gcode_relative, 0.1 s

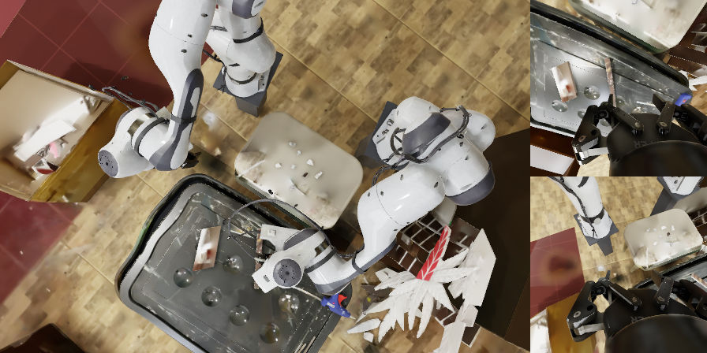R 333 -338 248, -44 24 -87, 48 88 0, 88. L 558 74 168, 5 0 -100, -28 96 -2, 88. Camera 417 -38 1396, -7 -4 -100, -42 91 0

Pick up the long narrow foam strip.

T2 G91 G1 X9.5 Y-14.3 Z-11.1 A-0.2 B1.4 C0.6 S87.6
